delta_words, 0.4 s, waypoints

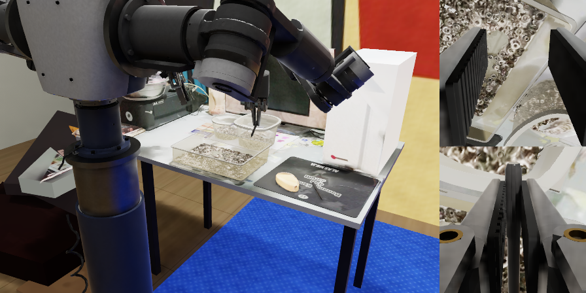R 131 407 1206, 9 96 28, 95 0 -32, 7. L -128 342 1257, 31 95 -4, 12 0 99, 33. Camera 539, 0 39 92, 100 0 0

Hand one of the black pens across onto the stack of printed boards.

R left 77 up 17 away 44 tipaway 3 cw 27 tipleft 13 close 5 L right 0 close 1
